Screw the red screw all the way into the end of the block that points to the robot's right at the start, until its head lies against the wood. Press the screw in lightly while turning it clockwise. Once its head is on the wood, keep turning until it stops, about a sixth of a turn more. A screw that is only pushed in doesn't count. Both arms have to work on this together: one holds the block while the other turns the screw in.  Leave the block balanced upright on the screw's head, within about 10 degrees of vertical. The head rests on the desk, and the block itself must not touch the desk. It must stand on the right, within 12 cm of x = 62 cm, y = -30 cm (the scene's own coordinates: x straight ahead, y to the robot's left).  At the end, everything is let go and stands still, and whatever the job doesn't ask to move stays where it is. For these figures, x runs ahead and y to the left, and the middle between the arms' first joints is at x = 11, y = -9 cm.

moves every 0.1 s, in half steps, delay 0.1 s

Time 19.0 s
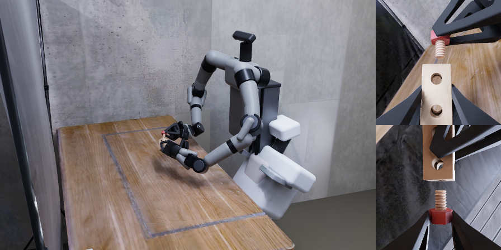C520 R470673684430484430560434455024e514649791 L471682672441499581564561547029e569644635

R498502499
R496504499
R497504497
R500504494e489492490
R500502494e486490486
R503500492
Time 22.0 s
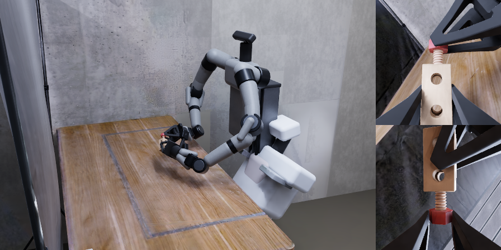C520 R469675681430482431560434456024e511648785 L471682671441500580564561547029e569644635

R500512489
R499510491e491496484
R499510491e491496484
R498510493
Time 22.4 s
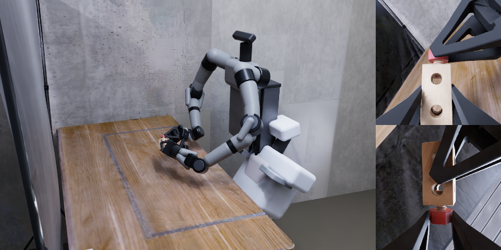C520 R470676678430483430560434456024e510649783 L471682672441499581564561547029e569644635

R498506495
R499506497
R500506500
R499506502
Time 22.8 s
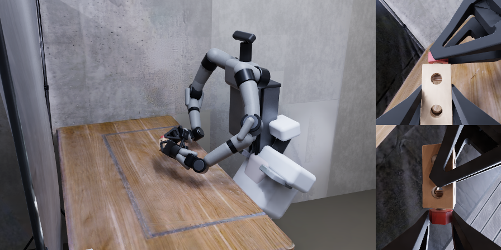C520 R470676678430483430561434456024e510648782 L470682671441499580563561547029e569644635

R500506500
R500506500
R500504500
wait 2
R499502504502500501522
R498500506502500501522
R498502506509490488519
R499500504515482476500 L499504497
R500490506517476476500 L500504496
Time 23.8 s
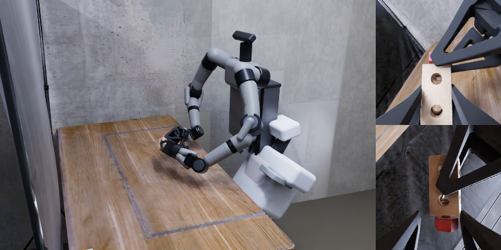C520 R469679678433494426556431455044e508644785 L470681672441498581563562547029e569644635

R498490506517476476500 L500504496
R500494506520476475500 L501504498
R500492506518478475500 L501502498
R496488505517478476500
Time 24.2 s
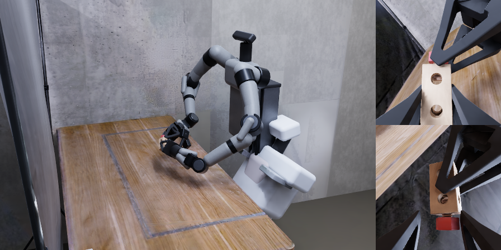C520 R470679678448518416549426454044e504632792 L470681672441498581563562547029e569644635

R494488504516478478500
R494486504516478478500
R494486504515478476500
R494488504516478474500
